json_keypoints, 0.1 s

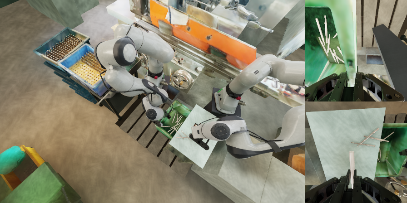R -361 -119 67, 25 -9 -96, 38 92 1, 12. L -235 130 -107, 43 -27 -86, 39 92 -9, 16. Camera -628 170 897, 42 10 -90, 28 -96 3
{"right": {"points": [-390.8, -107.6, 182.6, -366.9, -133.3, 66.7, -354.8, -103.9, 67.0]}, "left": {"points": [-286.3, 162.4, -4.0, -227.6, 147.0, -109.1, -241.6, 113.6, -105.7]}}

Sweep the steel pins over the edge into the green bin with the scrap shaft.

{"right": {"points": [-398.4, -106.4, 176.8, -373.5, -127.7, 61.0, -365.6, -109.3, 61.0]}, "left": {"points": [-286.6, 162.5, -4.1, -230.9, 139.4, -108.4, -238.6, 121.0, -106.6]}}
